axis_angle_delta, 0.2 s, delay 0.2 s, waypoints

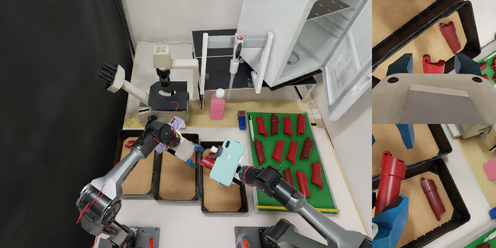R 239 -97 142, 50 38 -78, 83 -46 31, 32. L 283 -3 163, 19 -41 -89, 81 -45 38, 55. Camera -117 25 1007, 56 2 -83, 1 -100 -2

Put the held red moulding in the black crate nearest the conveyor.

right position: 0.0 -0.1 0.1; rotation: 0.44 -0.14 -0.89 0.4; gripper: 2.6
left position: -1.1 -3.9 -1.9; rotation: 0.96 -0.14 -0.26 2.0; gripper: 5.4
